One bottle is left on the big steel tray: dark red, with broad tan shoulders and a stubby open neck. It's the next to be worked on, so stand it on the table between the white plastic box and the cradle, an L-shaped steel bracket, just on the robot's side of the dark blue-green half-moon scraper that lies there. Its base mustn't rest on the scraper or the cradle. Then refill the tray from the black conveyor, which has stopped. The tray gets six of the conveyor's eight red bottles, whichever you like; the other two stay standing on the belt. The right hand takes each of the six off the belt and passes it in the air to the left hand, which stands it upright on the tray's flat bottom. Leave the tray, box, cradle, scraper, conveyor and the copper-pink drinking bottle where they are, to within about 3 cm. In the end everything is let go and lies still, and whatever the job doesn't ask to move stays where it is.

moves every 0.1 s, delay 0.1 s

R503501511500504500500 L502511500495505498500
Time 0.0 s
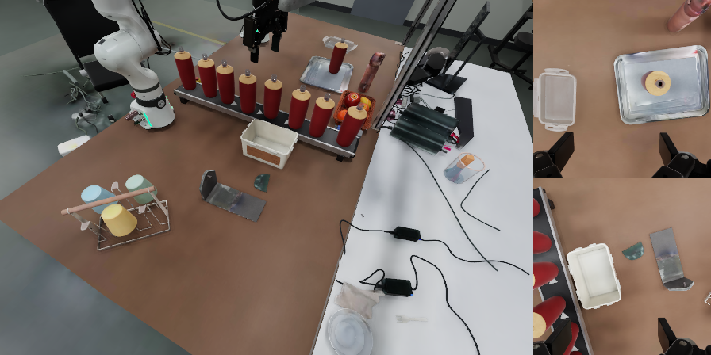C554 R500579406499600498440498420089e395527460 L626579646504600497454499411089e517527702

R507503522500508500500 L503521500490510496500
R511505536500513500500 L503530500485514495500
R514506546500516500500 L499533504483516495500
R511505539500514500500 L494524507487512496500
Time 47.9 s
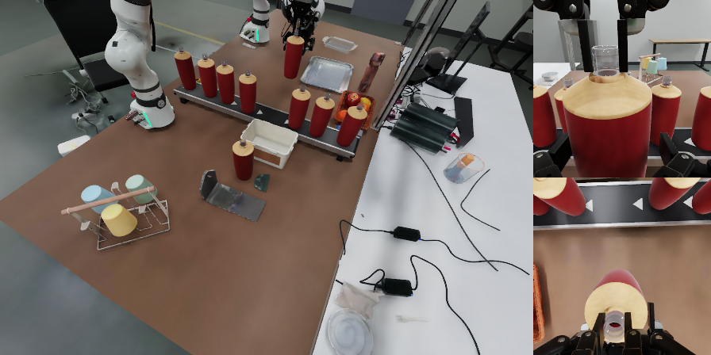C554 R535605521499600500409499542023e423540479 L534625520459527413410500543089e526542670

L501506491
L501506491
L501505491
L502504493
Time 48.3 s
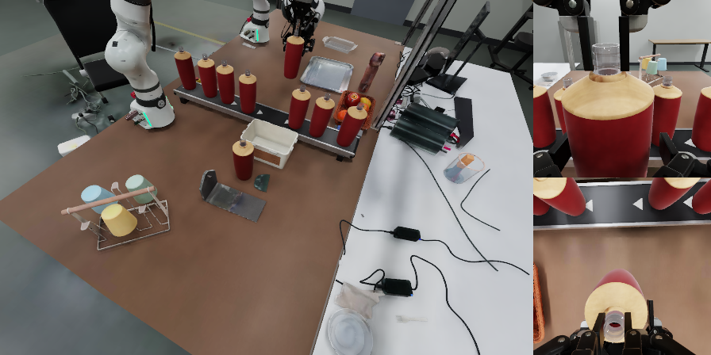C554 R535605521499600500409499542023e423540479 L533626519459527413410500543089e526543669

L502502496
L502500499
hold
L500498502
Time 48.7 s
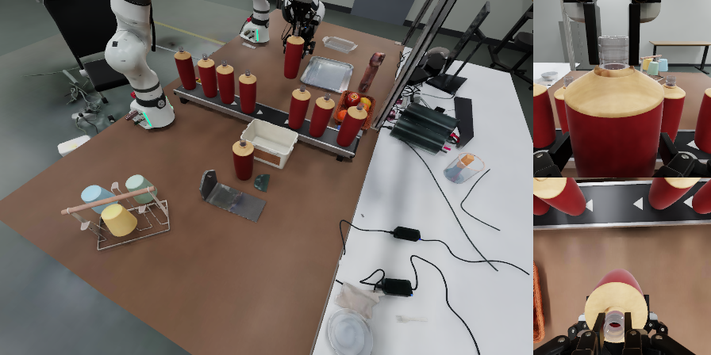C554 R535605521499600500409499542023e423540479 L534627517459526413410499543089e527544668

L499498502
L499498502
L499498502
L500498502
L500498503
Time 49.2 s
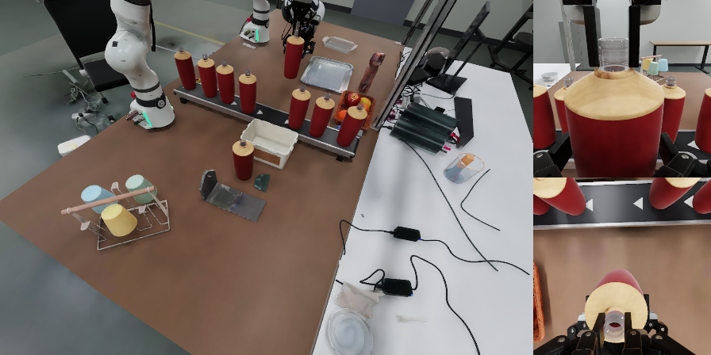C554 R535605521500600500409500542023e423540479 L534627517459526413410499543089e527544668

L500499503
L500499503
L500499503
L499500503
L499500503
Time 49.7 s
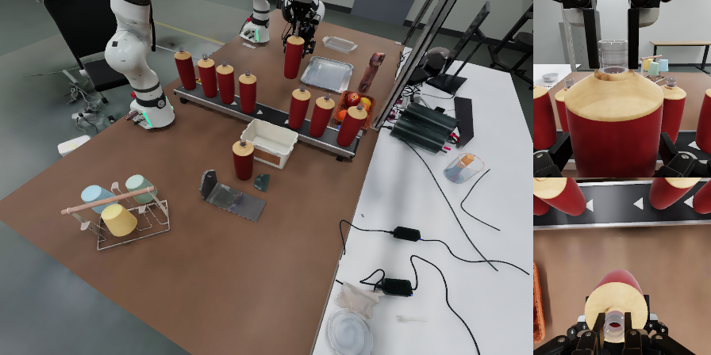C554 R535605521500600500409500542023e423540479 L534626517459526413409500542089e527544668

L499501503
L499501503
L500501502
hold
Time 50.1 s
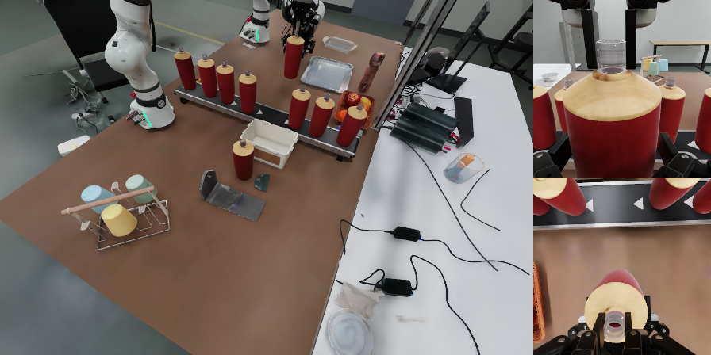C554 R535605521500600500409500542023e423540479 L534626518459526413410500543089e527544668

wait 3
L500500497
L500500494
L499500494
L499500494
L499500494
L499500494
L499500494
L499500494
L500500494
L500500494
L501501495
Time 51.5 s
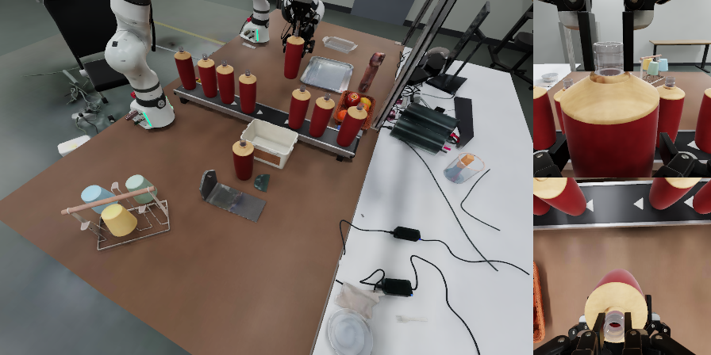C554 R535605521500600500409500542023e423540479 L533626517459527413410500543089e527544668

L501503497
L501504498
L501503499
hold
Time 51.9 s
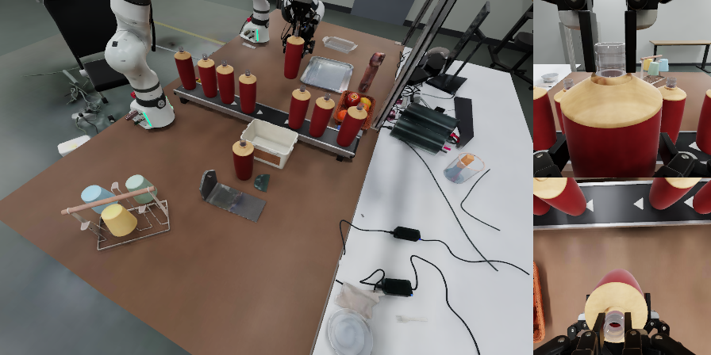C554 R535605521500600500409500542023e423540479 L533626516459526413409500542089e527544667

hold
hold
hold
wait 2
L499500501500500500460
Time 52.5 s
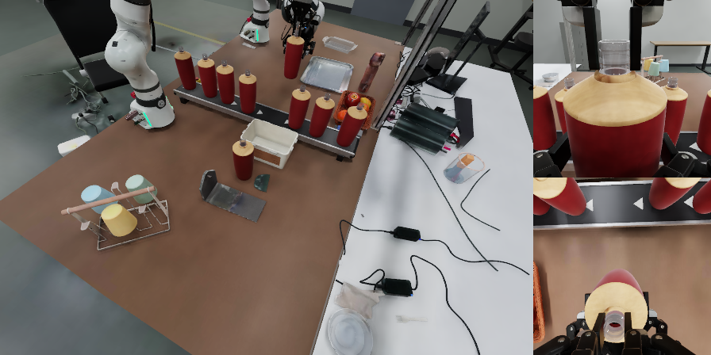C554 R535605521500600500409499542023e423540479 L534626516459526413409500542089e527545667

L499500501500500500460
L499500501500500500460
L499500501500500500460
L499500501500500500460
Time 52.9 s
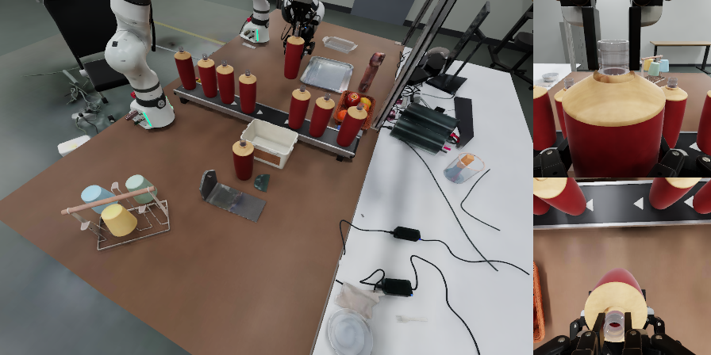C554 R535605521500600500409499542023e423540479 L534626516459526413409499542078e527545667

L499500501500500500460
hold
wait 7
R500500501500500500537
R500500501500500500537
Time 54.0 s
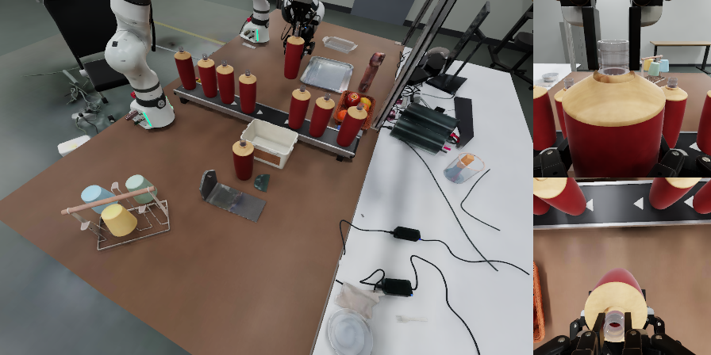C554 R535605521500600500409499542023e423540479 L534626516459526413409499542078e527545667

R500500501500500500537
R499501500500500500529 L500497500
R500505499500500501516 L502492497
R500507498 L504490496
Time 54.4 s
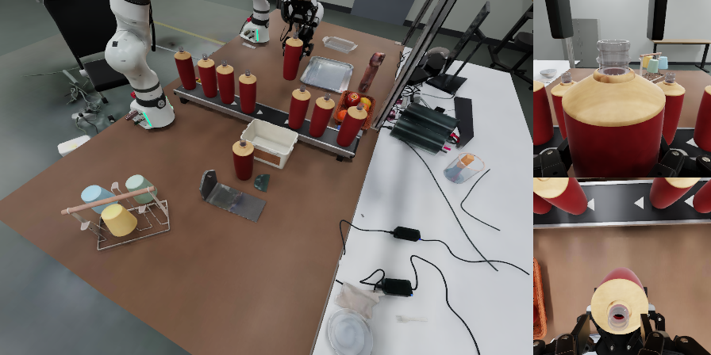C554 R535604521501600500409500542059e422540479 L533629517459528413409498542078e527545667

R500508498 L504490496
R500507498 L503491497
R501506499 L502493498
R501504499 L501496500
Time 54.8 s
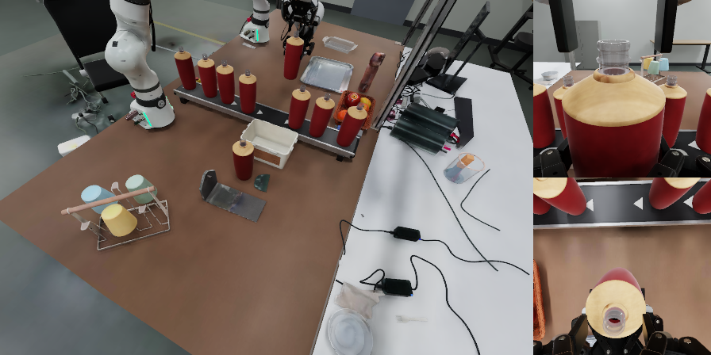C554 R535605521500600500409500542060e423540479 L533627516459527413409499542078e527545667

R502502499 L500498501
hold
R501498500
R498495490 L507500514
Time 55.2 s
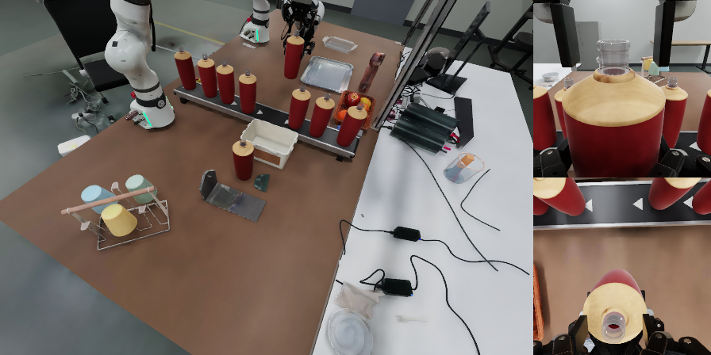C554 R535606521499600500409499542060e423540479 L534626516459526413409500542078e527545667

R494492480 L514500528499499500490
R493491479 L514501530
R492494471 L519503538
R490497467 L521504541500499500490
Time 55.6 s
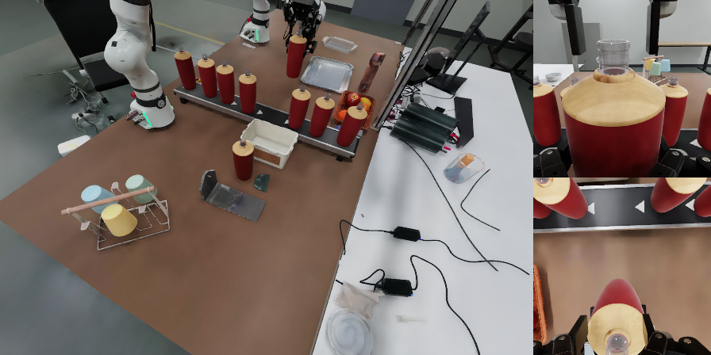C554 R536605517499600501410499543060e423540477 L537627520460526412409500541078e528543669

R490501464 L523504543
R493505462 L527507542500498500490
R496508462 L529509540
R497510464 L529510537
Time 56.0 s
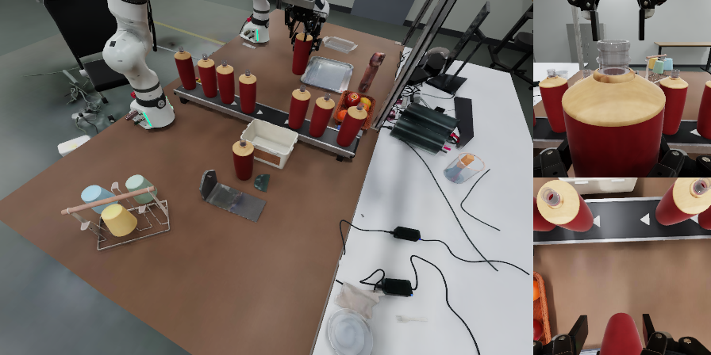C554 R536606506499600501410498543060e421538475 L546628530462525411408500539078e528540675

R498511464 L530512534501500500490
R498511465 L532514531501500500490
R498509466 L531515529
R498509466 L531517529
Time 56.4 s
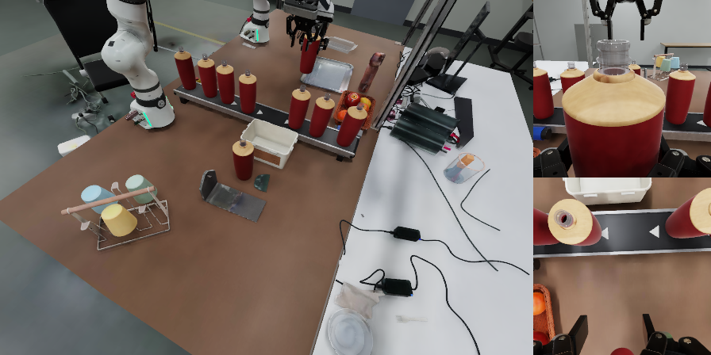C554 R537610495499600501410498543060e420538472 L558630539465525410407499536078e530540678

R499509465 L532518528501501499490
R499509466 L532520526
R499509466 L532522525
R500509466 L532523524
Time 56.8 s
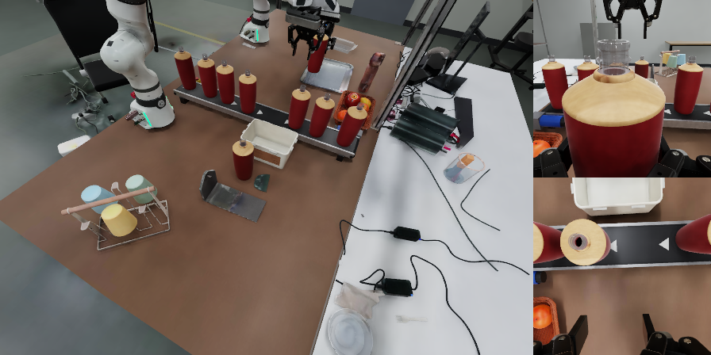C554 R539613484499600501410499543060e420538469 L570633547467525409406500534078e534540680

R500510467 L533523522
R501511467 L536522521
R503512467 L538522520
R504512468 L537521519
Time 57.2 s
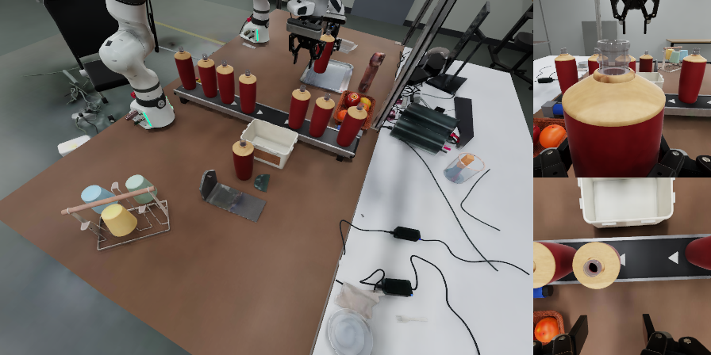C554 R539616472499600500410499543060e420538466 L580637555467526409406500534078e538542682

R505513469 L538522518
R506514469 L538522519
R506513471 L537522518
R505509481 L537524519501502502490
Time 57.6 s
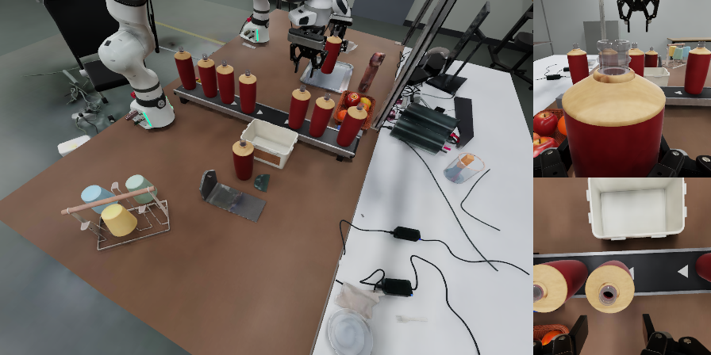C554 R540620462499600500410499543060e421539464 L593641562468526409406502534078e544546683

R504505491 L536526519501502502490
R503501500 L534527518501502503490
R503499503 L530534517501503503490
R503499503 L527540516501503503490
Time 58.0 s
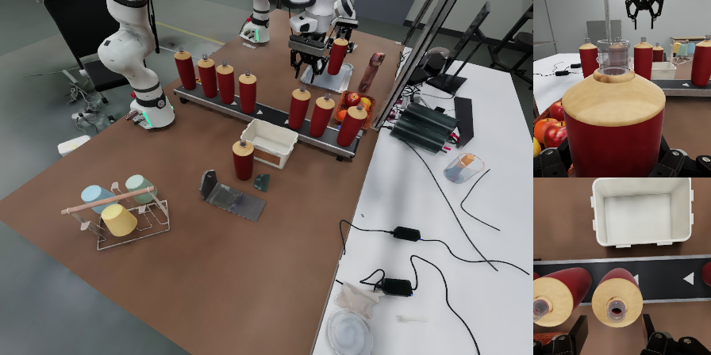C554 R541622458499600500410499543060e422539462 L604646568469526409406502533078e550551684

R502499503 L522542514501503503490
R501499502 L515536509501503503490
L509533506501504502490
L504530504501504501490
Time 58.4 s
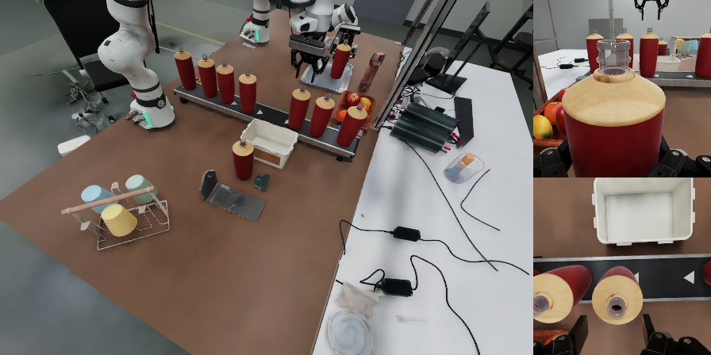C554 R541622458499600501409499542060e422539463 L611655573469526409406501533078e556558684

L501528503500504501490
L500526504500503501490
L499524504500503501490
L499521504500503500490
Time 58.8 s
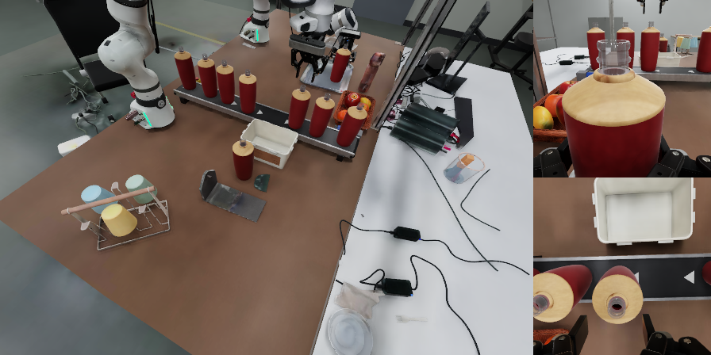C554 R541622459500600500409499542060e422539463 L613660573468526409406500533078e558562683

L498519504500503500490
L498518504500504500490
L497519504500503501490
L497519504500503501490
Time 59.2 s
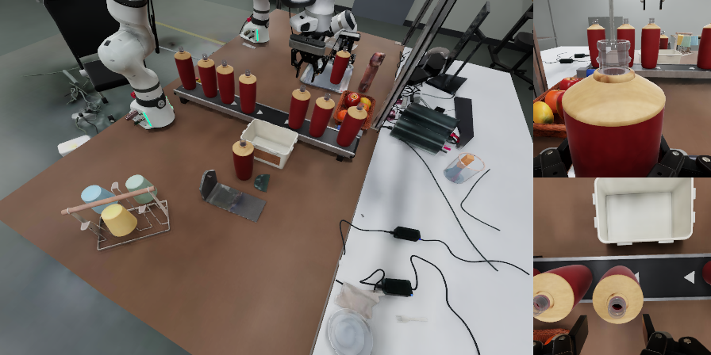C554 R541622458500600500409499542060e422539463 L614663573468526409406500533078e559564683

L496517504500503501490
L496515503500503501490
L496512503500504501490
L496510503500504500490
